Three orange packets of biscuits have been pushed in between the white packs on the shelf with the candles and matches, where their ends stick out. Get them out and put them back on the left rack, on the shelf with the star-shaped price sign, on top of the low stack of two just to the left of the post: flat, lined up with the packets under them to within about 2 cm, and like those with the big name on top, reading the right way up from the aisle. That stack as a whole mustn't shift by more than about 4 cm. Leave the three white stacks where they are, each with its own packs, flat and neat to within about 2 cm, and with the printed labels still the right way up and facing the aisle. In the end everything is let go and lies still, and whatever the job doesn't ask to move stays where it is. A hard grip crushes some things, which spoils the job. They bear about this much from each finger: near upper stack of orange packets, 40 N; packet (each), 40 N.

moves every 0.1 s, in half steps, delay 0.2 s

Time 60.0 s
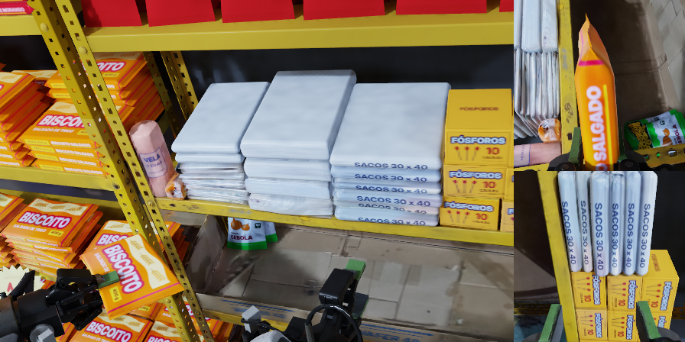C538 R502662388544510589503400509062e548636239 L389691430586516549488599488024e385607320

L451510523501484502490e498492528
L456510520501486502490
L464508517501488502490
L453510523501482502490
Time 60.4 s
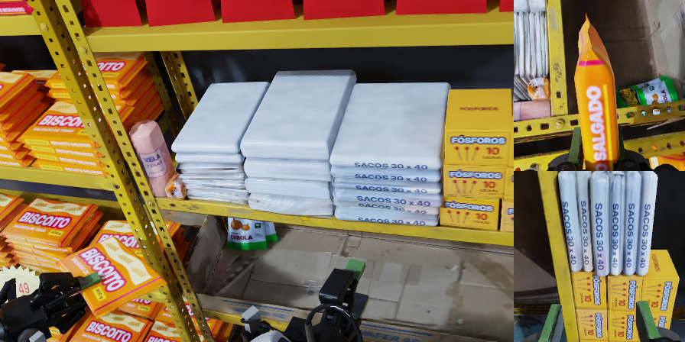C538 R502662388544510589504401509062e549634240 L380694434580518557487598487024e385606324

Re509490510 L458512519501484502490
Re510488512 L462508520501488502490
L451510525501482502490
L456510520499486502490
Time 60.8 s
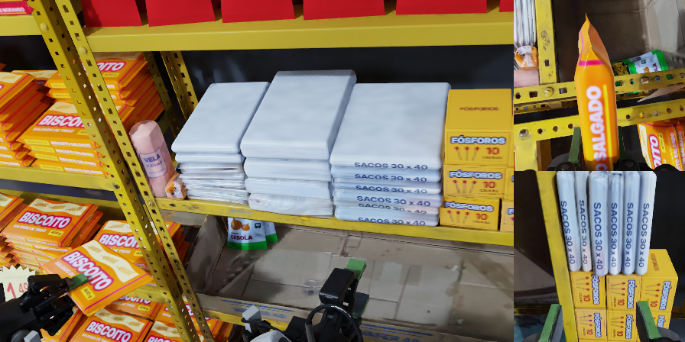C538 R502662388544510589503400509062e549634241 L372696437574519564487598486024e384605327

L464510517500488500490
L451510525501482502490
L456510522501486502490
L469508520499490502490
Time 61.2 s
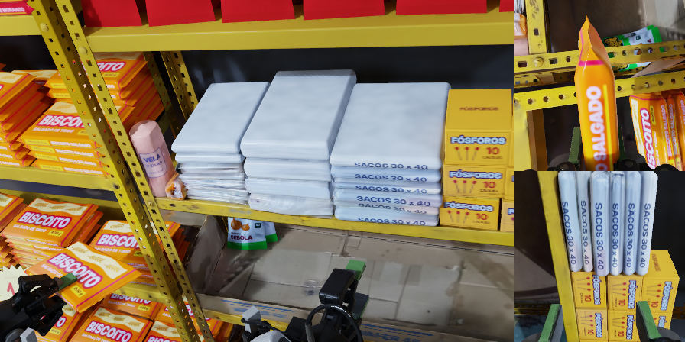C538 R502662388544510589504401509062e550633242 L363699441566521572487598483024e383605330

Re510490512 L465506521501488502490
Re510488514 L456508522501484502490
L481506512500492500490
L485504511500494500490
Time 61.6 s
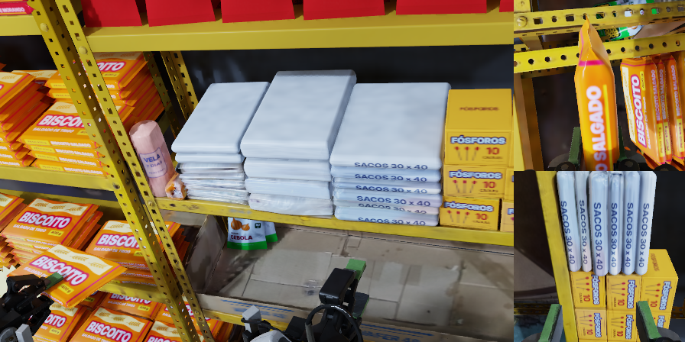C538 R502662388544510589503400509062e550633242 L355701445559523578487597481024e381604334

L481500512500492500490
L479502513500492500490
L485502511501494502490
L488502510
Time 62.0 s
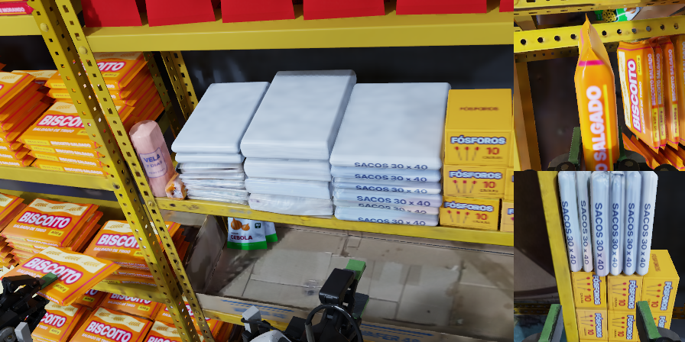C538 R502662388544510589504401509062e552632243 L350703447553524581488597479024e380604336

Re509490510 L486502509500496500490
Re510490512 L486502509500496500490
L486500509502494499490
L492500507
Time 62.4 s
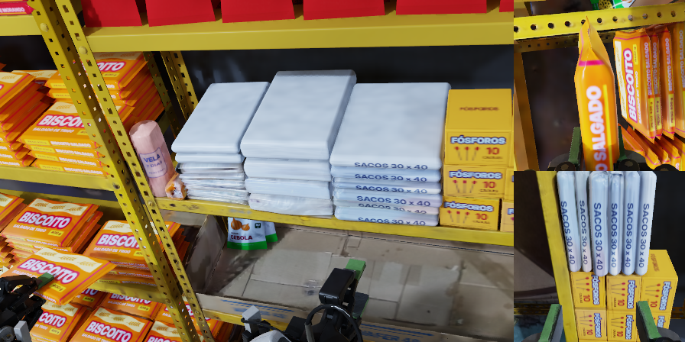C538 R502662388544510589503400509062e552631243 L347704449551525582487597479024e380604338

L497500505
L501496502
L499494502
L501496502
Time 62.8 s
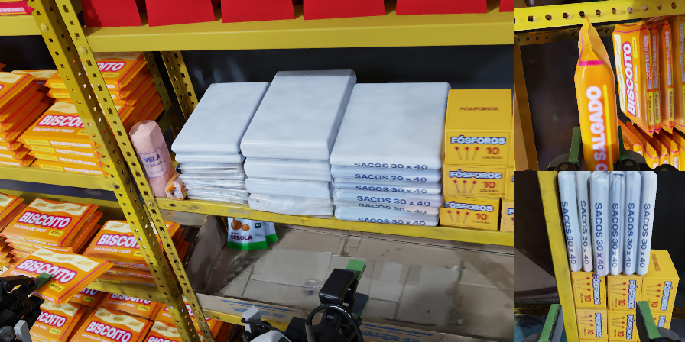C538 R502662388544510589504401509062e553631244 L346704449550524583488597479024e379604339

hold
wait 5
L508508525498492501490
L518518551494484502490
L527528567492480502490
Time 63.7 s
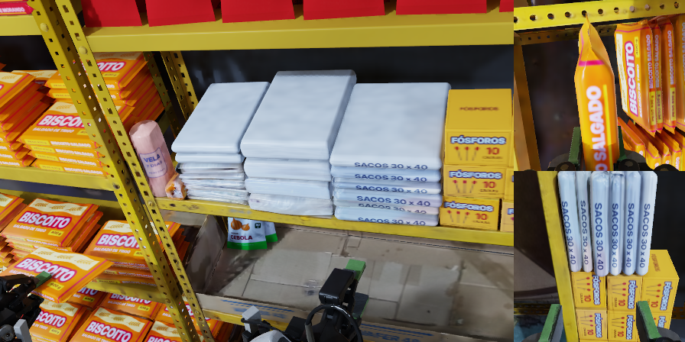C538 R502662388544510589504401509062e553630244 L346704450548524584489597479024e380604340

L524524566494482502490
L516520560497484503490
L517522564497486503490
L519516568496490501490
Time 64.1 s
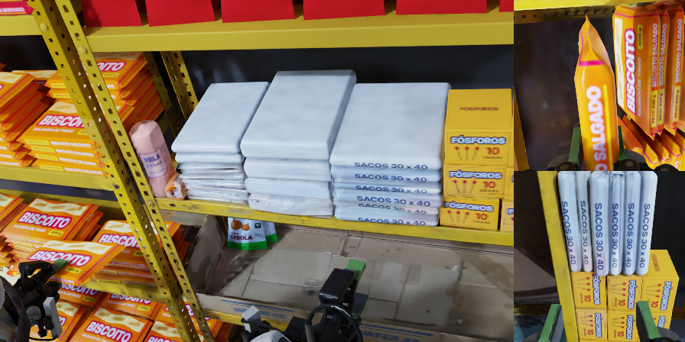C538 R502662388544510589504401509062e553630245 L352708463537528589491596474024e381604344

L517512568498494501490
L517506568
L519506568
L519506568
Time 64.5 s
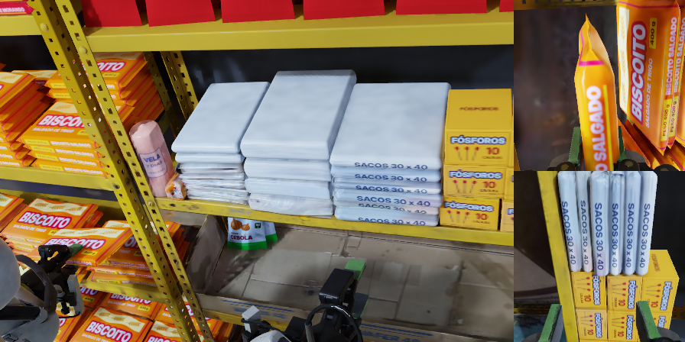C538 R502662388544510589504401509062e553630245 L355710475533529590492596472024e381604352

L517506568
L516508566
L519508568
L523510556
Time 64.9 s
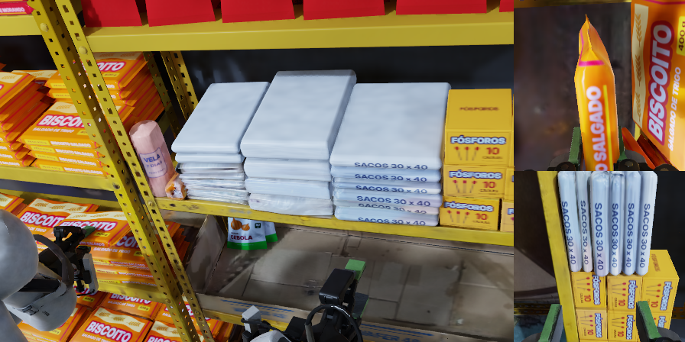C538 R502662388544510589504401509062e553630245 L360711490533528590492596473024e382606363

L531516545
L543526518
L549532502
L535550498
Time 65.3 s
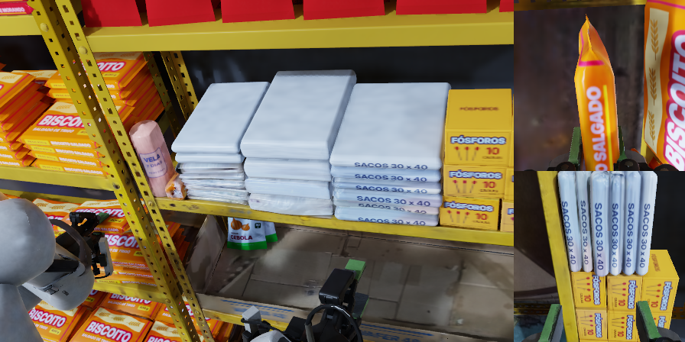C538 R502662388544510589504401509062e553630245 L367713499533529590492596472024e384608371

L516560504
L500550508
L499530504
L498512499
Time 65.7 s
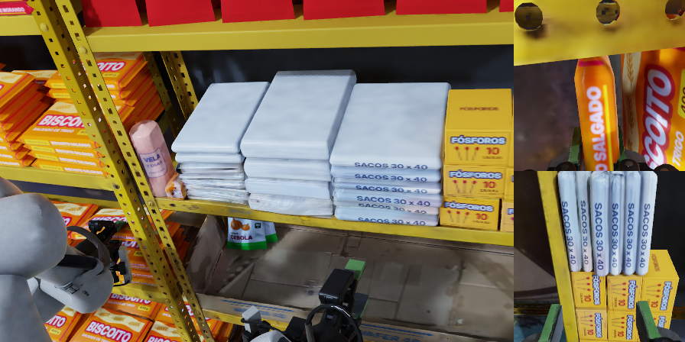C538 R502662388544510589504401509062e553630245 L372724499533529590492596472024e385610376

L498516499
L498514499
L498508501
L498506501498500501514
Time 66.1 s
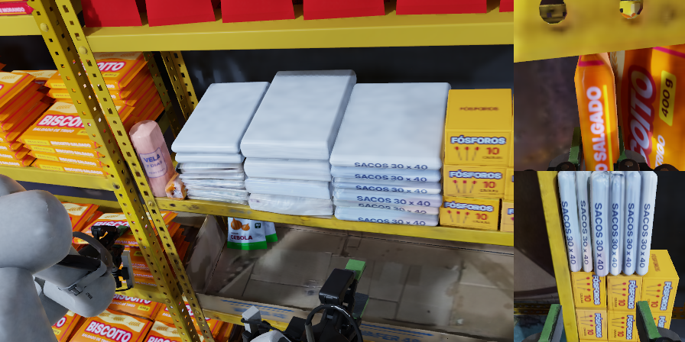C538 R502662388544510589504401509062e553630245 L372725499532529590492596473024e385611379

L500506500498500501510
L497510497485496505514
L496514493471494509506
L498506492467494510507
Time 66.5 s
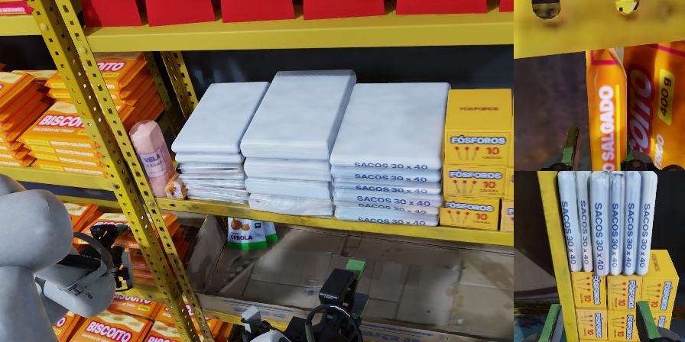C538 R502662388544510589504401509062e553630245 L371726499532530590492595471034e385611379

L496504489471494507500
L487512464482496503500
L482506449494500502500
L480500435
